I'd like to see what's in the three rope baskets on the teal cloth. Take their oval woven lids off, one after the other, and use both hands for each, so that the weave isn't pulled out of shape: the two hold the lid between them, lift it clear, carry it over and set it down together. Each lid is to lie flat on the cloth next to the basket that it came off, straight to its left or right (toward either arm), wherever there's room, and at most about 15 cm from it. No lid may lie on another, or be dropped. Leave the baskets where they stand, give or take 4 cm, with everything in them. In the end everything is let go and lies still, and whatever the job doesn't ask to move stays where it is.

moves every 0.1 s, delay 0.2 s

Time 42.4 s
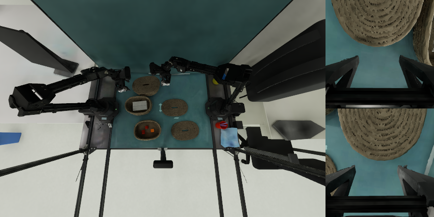C578 R501665337470595494485502599066 L436667329529595505514501401065

hold
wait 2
R501512503 L502511502500499499500
R501521507 L504520504
R502521507 L503519505
R504522504 L501519503
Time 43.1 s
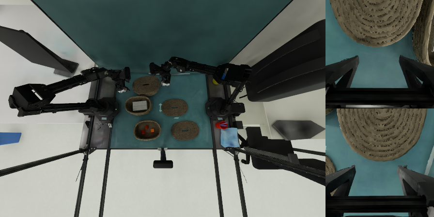C578 R500667338469595494484501599066 L437670329531595506515501401065

R504522501 L501518502
R504522499 L501517502
R504518499 L501512502
R501511498 L503507501
R498508498 L506504501
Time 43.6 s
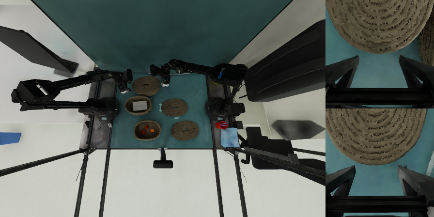C578 R500674340469595495485501599066 L438676330531595506515501401065

R495504497499500499494 L508503501499500501494
R493501496499500499494 L510501502499500501494
R492499497 L512499503
R493499496 L510498503
R495498495500499500484 L509498503501502500484
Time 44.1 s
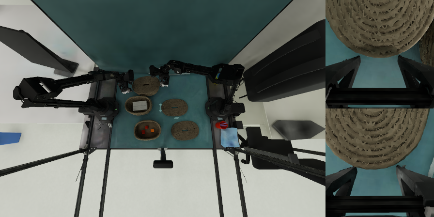C578 R498676341470595494485502599061 L439677330530595504516499401060

R496497495500499500484 L508497503501501499484
R497497496500500500491 L507497503501501499491
R498499496 L506497503
R498499495 L506498503
R498499495 L506498503
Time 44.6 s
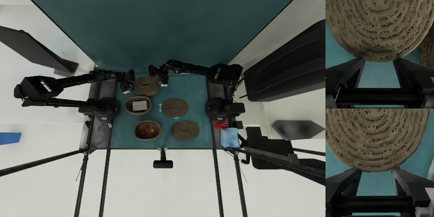C578 R497675341470595493485502599045 L440677330530595504516499401045

R498500496 L505497503
R498499496 L504498502
R498500496 L504499501
R498499496 L503499501
R497499497 L503498500
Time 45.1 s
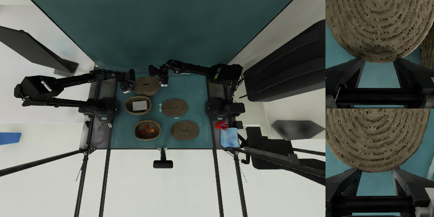C578 R498675341471595494485502599045 L441677331530595505516500401045

R498500496 L503498500
R498500496 L503498500
R496496496 L503496500
R495492496 L505492500
R495485497 L505488500
R495480497 L504483500
R495473497 L504477500
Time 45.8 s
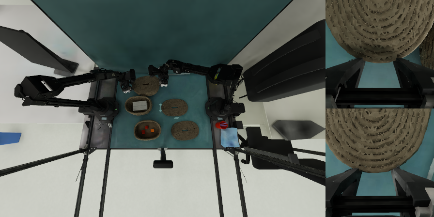C578 R498674340472596493485503599045 L441676331529596504515499401045

R495467497 L504473500
R495463497502499503500 L504473500
R494460497502499504500 L504474500
R494468497502499504500 L504481500
R495477497501499503500 L503489500
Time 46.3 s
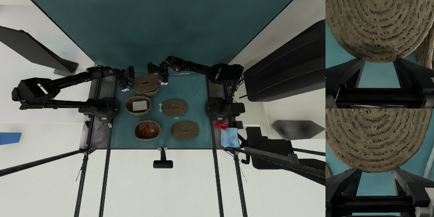C578 R498667340474596493485504599045 L441668331528596504515499401045

R495483497501499503500 L503493500
R495485497501500504500 L504494500
R495486497501500504500 L504494500
R495486497501500504500 L504494500
R495487497501500503500 L504494500
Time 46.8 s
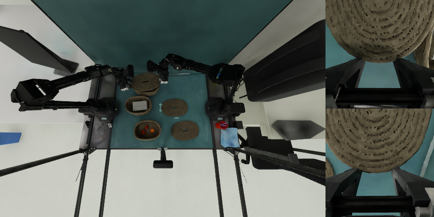C578 R498664340474596493485503599045 L441666331528596504515499401045

R495486497501500504500 L504494500
R502487497501499503500 L511494500
R509487497501500503500 L517494501501500499500
R523489496501500502500 L530494500501501500500
R533491497502500501500 L540495501
R538493497502500500500 L546494501501502500500
R539494497 L547495502501502500500
R538496497501501500500 L546494502500502500500
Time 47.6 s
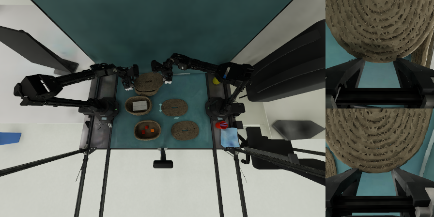C578 R510663340475597494486502599045 L453666332525597504515500401045

R538496497 L546493501500502500500
R539497497500501500500 L547493501501501500500
R539498497500501499500 L548492501501501500500
R539499496 L548491501501502500500
R540500496500500499500 L548491500
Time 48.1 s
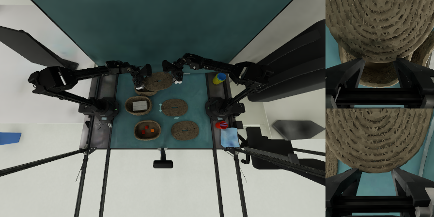C578 R529663340478597495488502599045 L471666333521598503513500401045

R539500496 L548491500501502499500
R539501496500500499500 L548490500501501499500
R540502495500501499500 L548490500501501499500
R539503495500501499500 L548490500501502499500
R539507495 L548491500
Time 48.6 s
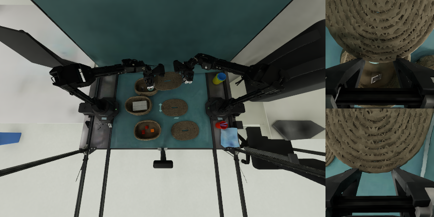C578 R545662340481598496490502599045 L487666334517598502512500401045

R539512496500500499500 L547494499
R537514495 L547494498501501497500
R534520495 L544499498501500497500
R532526495 L542503497502500496500
R529529494 L539506497502500496500
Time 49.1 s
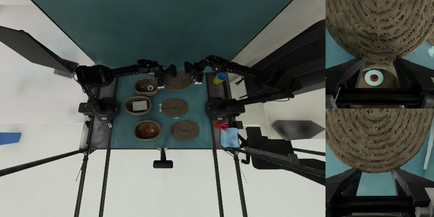C578 R563666340482598498491500600045 L505669335514599501511500401045

R522534494 L532511497501501496500
R517539494 L526515498501501495500
R514542494 L524516498502500495500
R509531493497500500500 L519505498502500495500
R506529493497500499500 L515502497502500495500
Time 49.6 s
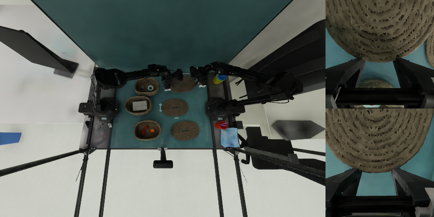C578 R573679341481598499490499600045 L515682334513599501511500401045

R504529493497500500500 L513502498502501494500
R503530492497500500500 L513503498502501494500
R502527492497500500500 L512501497502501495500
R500521491496500500500 L510498496501501495500
R500518491496500500500 L509496496501501495500
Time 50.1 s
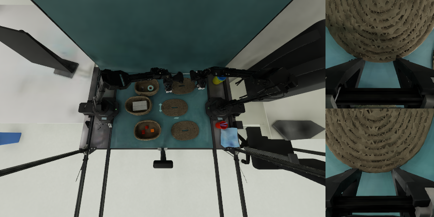C578 R575689341481598499491499600045 L517689335514599502511500401045

R500516491497500500500 L509496496501501495500
R500515491497500499500 L509495496501501495500
R500514491497500499500 L508494496501501495500
R499514491497499500500 L508494496501501495500
R499515490497499500500 L508494496501501496500
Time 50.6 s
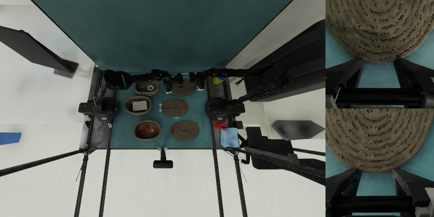C578 R575693341481598499491499600045 L517693335514599502511500401045

R500512491497500500500 L508492496501501496500
R500509491497500499500 L509489496502501495500
R500508491497500499500 L509487496502501495500
R500509490497500499500 L508487496502501495500
R500509490497500499500 L509487496501501495500
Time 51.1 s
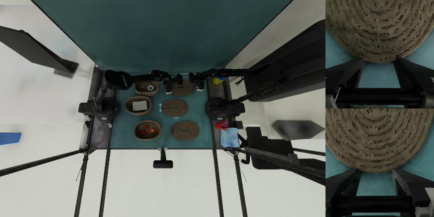C578 R575695341481598499491499600045 L517695335514599502511500401045

R500508491 L509487496501501495500
R500508491 L509487496501501495500
R500508491 L509487496501501495500
R500508491 L509487496501501495500
R506506492 L503489495501501495500
R512504492497500499500 L497491495501501495500
R512495492497500499511 L497483495501501496511
R511487493497500499511 L497474495501501498511
R511471493497500499517 L497455497501500499517
R511459496498501498512 L497437501501500498512
R511448499499501498506 L496421505502499496506
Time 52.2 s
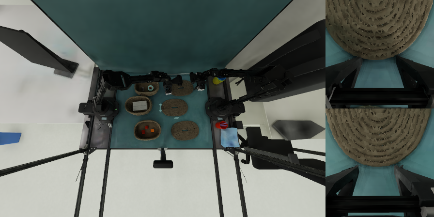C578 R576689340480598497489500599060 L516693332515599501510499400060

R513443500 L496413506502499495500
R516449500 L493419505502499495500
R518456502 L489427505502499496500
R514476501 L491449506502499496500
R510492501 L494465508502499496500
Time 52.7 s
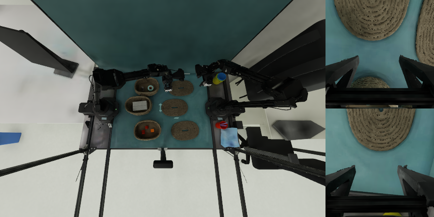C578 R579664339480598498489500599066 L514668331515599500509499400065

R507501501 L496475508502498496500
R506503501 L497476509502498496500
R506503502 L497476509502498496500
R506503502 L497476509502498496500
R505503501 L498482507502499497500
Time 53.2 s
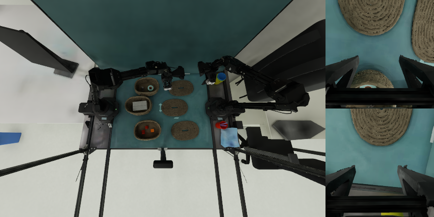C578 R580663339481598497489500599066 L513665331516599501509499400065

R503502500 L498490505
R501502500 L499495503
R501502500
hold
hold
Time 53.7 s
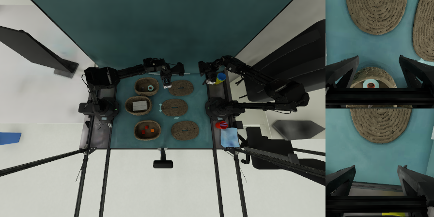C578 R581663340481598497490502600066 L513660332518598502510500401065

hold
hold
hold
hold
hold
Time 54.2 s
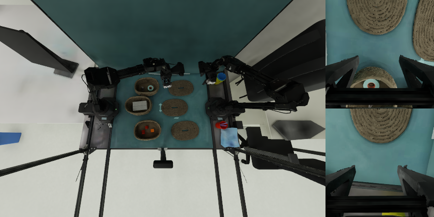C578 R582663340481598497490502600066 L513660333518598502510500401065

hold
hold
hold
hold
hold
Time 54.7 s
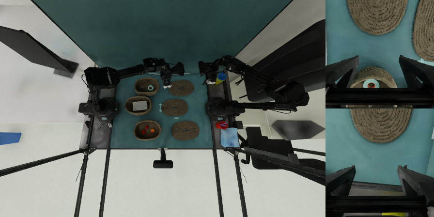C578 R582663340481598497490502600066 L513660333518598502510500401065

hold
hold
hold
hold
hold
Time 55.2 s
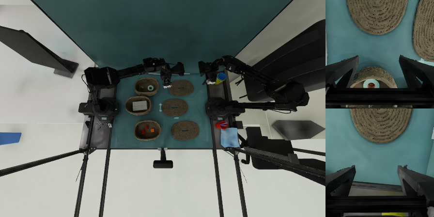C578 R582663340481598497490502600066 L513660333518598502510500401065

done
